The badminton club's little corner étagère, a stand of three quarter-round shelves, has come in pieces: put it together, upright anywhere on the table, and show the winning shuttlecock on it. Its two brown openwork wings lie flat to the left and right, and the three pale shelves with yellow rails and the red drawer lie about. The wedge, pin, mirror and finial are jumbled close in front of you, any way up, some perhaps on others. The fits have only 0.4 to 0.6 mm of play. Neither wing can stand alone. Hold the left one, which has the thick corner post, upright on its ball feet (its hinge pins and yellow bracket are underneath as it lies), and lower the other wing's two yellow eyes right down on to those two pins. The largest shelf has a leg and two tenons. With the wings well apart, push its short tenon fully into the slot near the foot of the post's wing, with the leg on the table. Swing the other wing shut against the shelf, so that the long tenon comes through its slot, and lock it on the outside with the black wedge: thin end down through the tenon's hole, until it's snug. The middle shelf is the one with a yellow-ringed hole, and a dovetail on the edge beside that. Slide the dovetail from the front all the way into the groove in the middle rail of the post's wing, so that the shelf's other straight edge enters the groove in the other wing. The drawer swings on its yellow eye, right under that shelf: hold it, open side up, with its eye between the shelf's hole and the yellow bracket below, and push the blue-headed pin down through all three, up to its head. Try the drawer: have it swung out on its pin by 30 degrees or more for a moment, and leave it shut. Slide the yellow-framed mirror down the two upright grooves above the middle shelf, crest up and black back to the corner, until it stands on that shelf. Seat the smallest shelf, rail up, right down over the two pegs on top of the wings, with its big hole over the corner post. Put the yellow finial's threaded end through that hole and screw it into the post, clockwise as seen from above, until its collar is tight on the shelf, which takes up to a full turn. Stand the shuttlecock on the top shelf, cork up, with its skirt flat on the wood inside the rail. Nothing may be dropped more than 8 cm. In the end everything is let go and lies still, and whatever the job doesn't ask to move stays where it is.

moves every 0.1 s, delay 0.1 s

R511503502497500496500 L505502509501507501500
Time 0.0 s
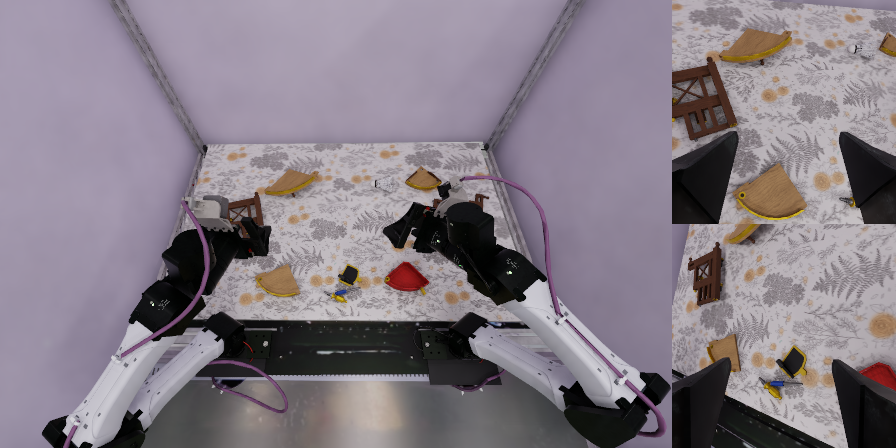C559 R535655341456545577584552518083 L447649342523525594596479482084

R523507504494501492500 L511505517501514501500
R533509506492501487500 L516507525502520502460
R536505505492499486500 L525506528503526503460
R534499505494498487500 L526505529504527503460
R534497506495499488500 L521503529505525502478
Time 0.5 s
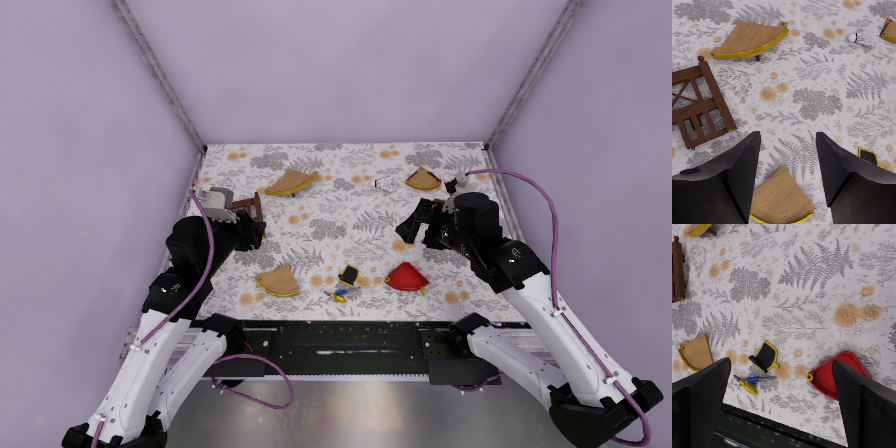C559 R547660345467559574590542507083 L449655350534531589594480471042

R534497507495500488500 L513503530506521502483
R534494508495500488500 L510504530506519503492
R535493509496501488500 L509506529505518503500
R536494510495501488500 L508507529505518503500
R537495509495502488500 L507506529504517503500
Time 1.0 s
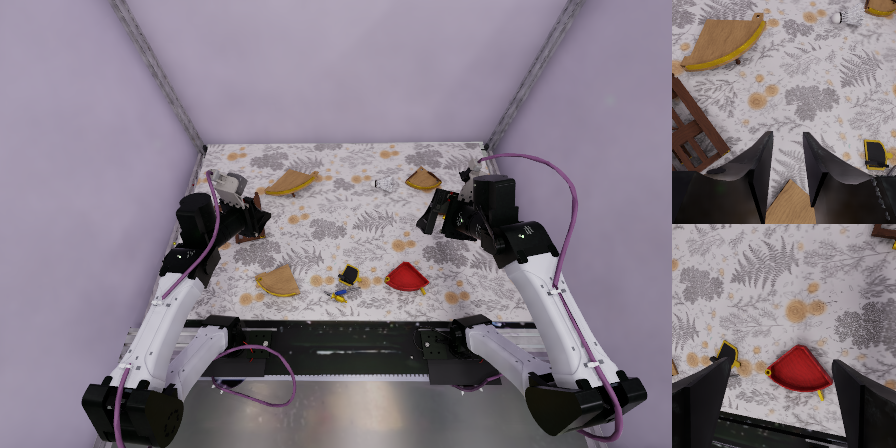C559 R561661349480569569596529498083 L451664361549536579587479456025

R537495510495502488500 L506502530505517503500
R537495510495502488500 L506497530506517502500
R538494510495502488500 L506492533508518502500
R539494511495503488500 L505494533508517502500
R540494511495504487500 L505497532507518502500
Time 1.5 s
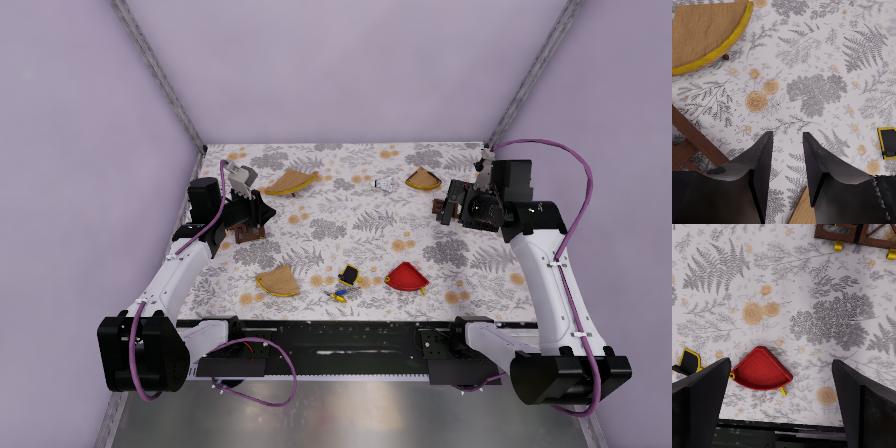C559 R575662354493577563598517490083 L452673371560543568580477444025

R543495512495505487500 L505501533505518502500
R546495513494505486500 L505503535504519501500
R549494514494506486500 L505506536502520501500
R538493511495504488500 L505504524502517501500
R523493506498502492500 L505507524500518501500
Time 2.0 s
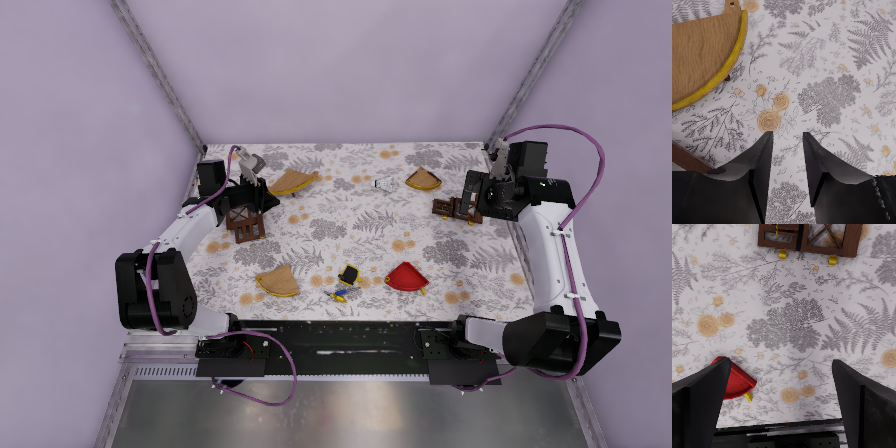C559 R591663360508583556598504481083 L453680384570546555569477431025

R510492501500501495500 L506509524499520500500
R504490500502501498500 L505510529498520500500
R504490500502501498500 L505517530496521500500
R503490500 L506519526495522499500
R503490500 L507514524495522498500
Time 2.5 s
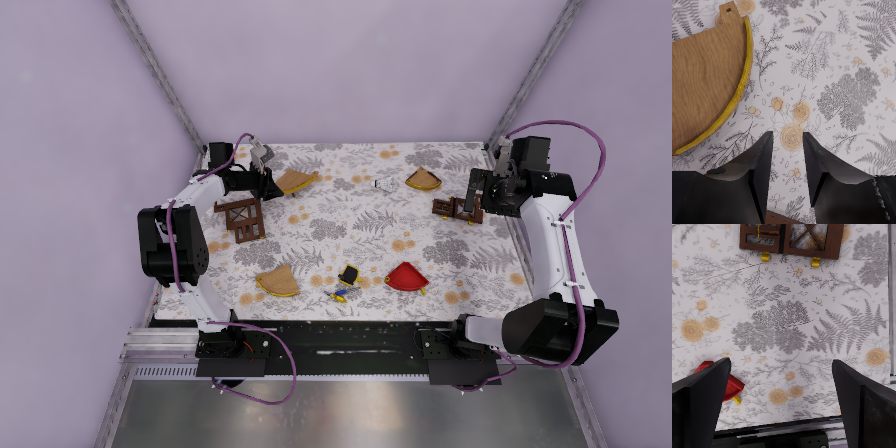C559 R592663360509583555598501481083 L454687398577551538555476420025

R503490500 L507511521496519498500
R503491500 L507508514497516497500
R502493500 L507502511498513497500
R502496499 L508499509498511496500
R501498499 L507497505498509496500
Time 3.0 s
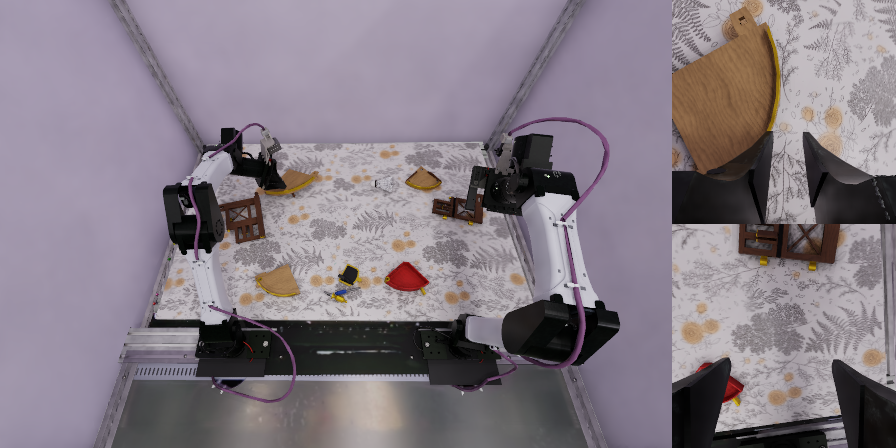C559 R593661360511582556598500480083 L454693409581553525543476413025

L508499501498508496500
L510500498498506495500
L511499498499505495500
L512499499500504495500
L513498501501504495500
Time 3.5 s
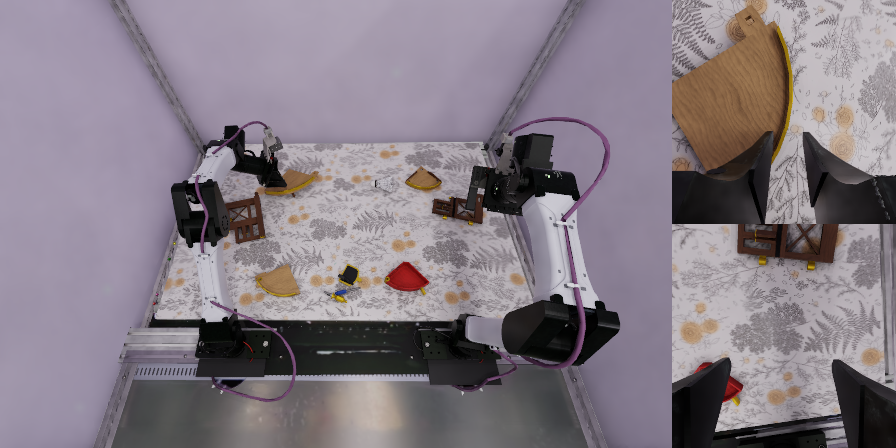C559 R593661360511582556598500480083 L454696411581554521540474412025

L514498503501504495500
L514497503501504495500
L513495503502504495500
L511492502502504495500
L511490501502504495500
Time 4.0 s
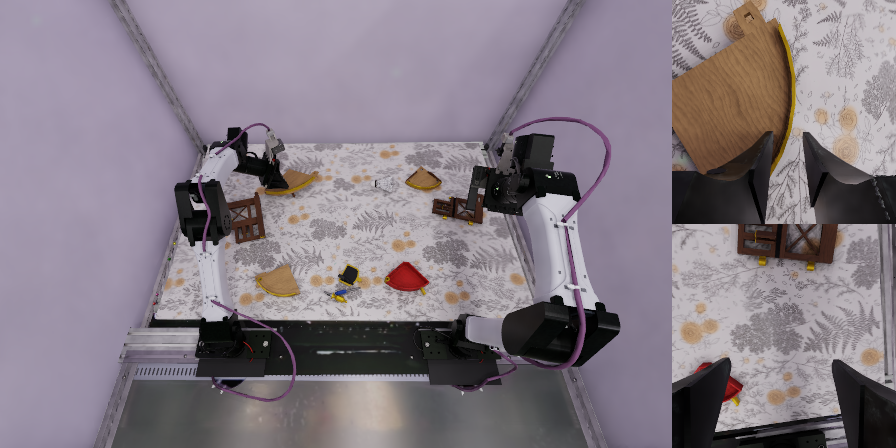C559 R593661360511582556598500480083 L455698412582554520539473412025

L510490501502504495500
L510491499501504495500
L509493498501503496500
L507496497500502497500
L504498497
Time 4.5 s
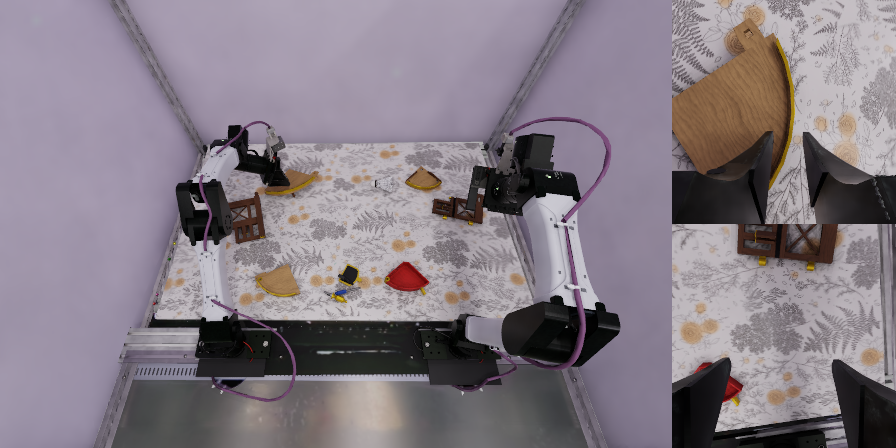C559 R593661360511582556598500480083 L457696413584551519536474410025

L501499498
hold
L498501499
L498501499
L498501499
L499501499
L498501499
L499501499
hold
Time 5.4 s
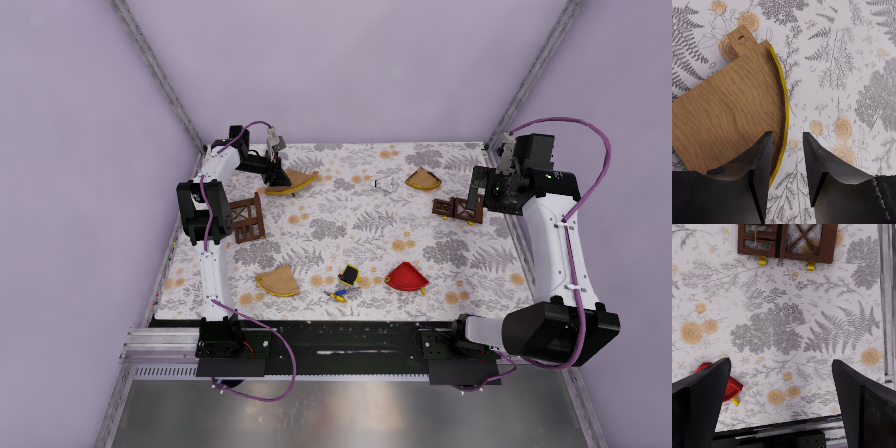C559 R593661360511582556598500480083 L458696412585550518535473410025

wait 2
L499499501
L499498501
L499498501
L499498501
L499498501
L499498501
L499497502
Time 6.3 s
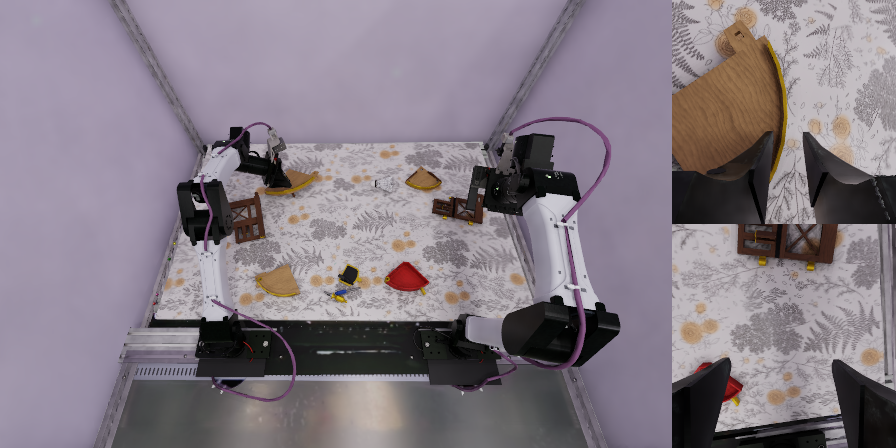C559 R593661360511582556598500480083 L458697411585550518535472410025

L499496502
L499497502
L504500504
L509503505502500500500
L512506506
L512507504
L513508502
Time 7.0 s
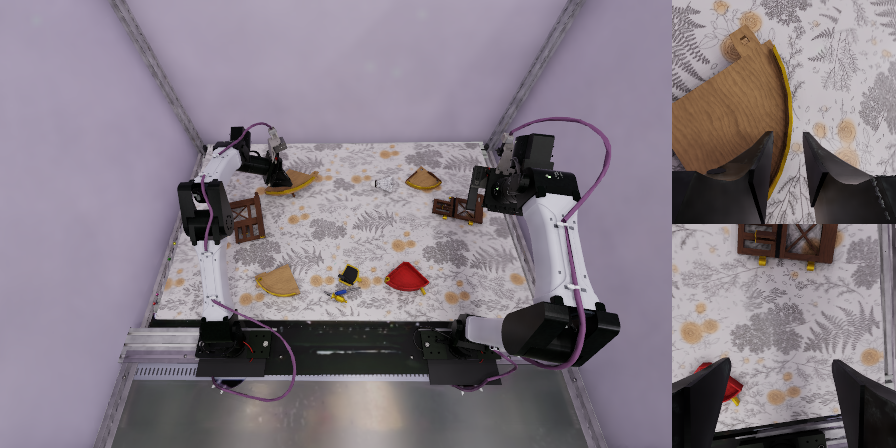C559 R593661360511582556598500480083 L459697413585549519535474410025

L511509500
L510512499
L509510499
L509508499499501500500
L509508499
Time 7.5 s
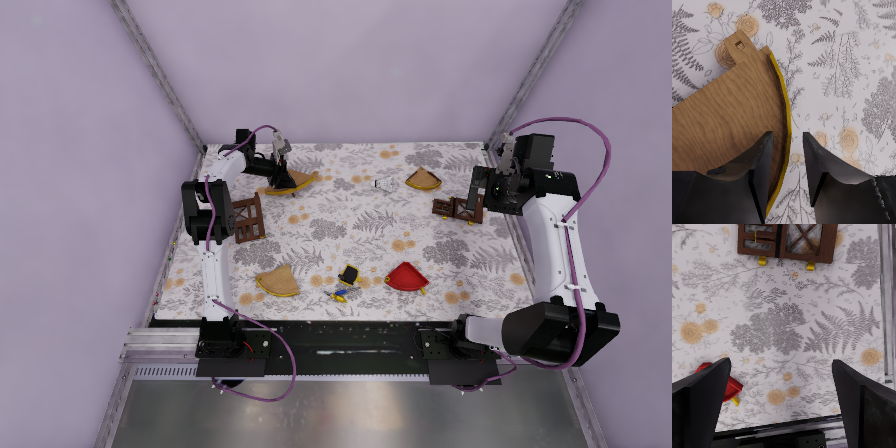C559 R593661360511582556598500480083 L462700413585549519535474410025

L507508498
L506508498
L505507498
L505505499
L505505498
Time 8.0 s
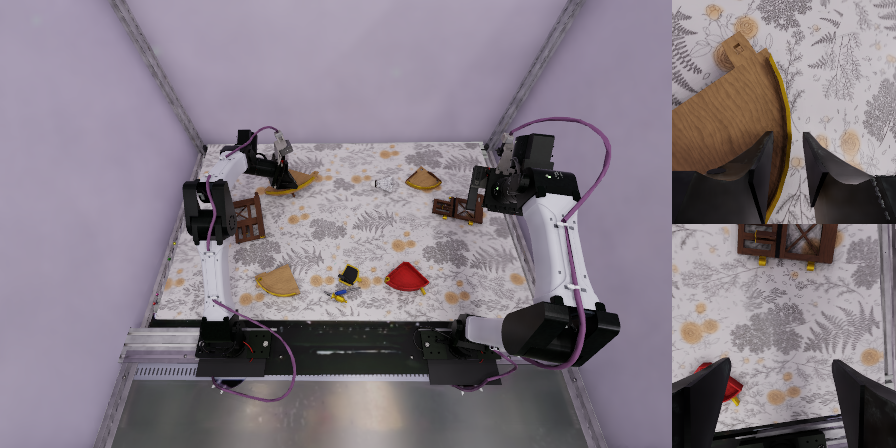C559 R593661360511582556598500480083 L463700413585549519535475410025

L505505498
L504505498
L503505498
L501505499
L499505499
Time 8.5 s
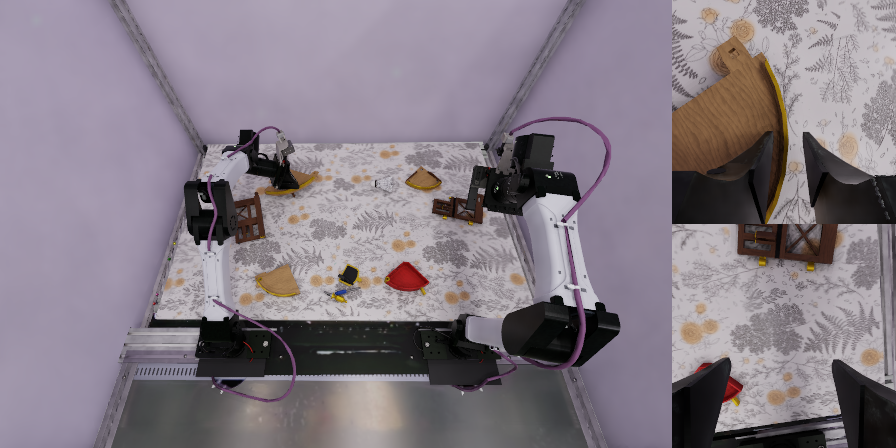C559 R593661360511582556598500480083 L464701413585549518534474410025

L499504500
L499504500
L499503500
L499503500
L499503500
L499503500
L499503500
L499503500
L499503500
L499503500
L499503500
L500502500
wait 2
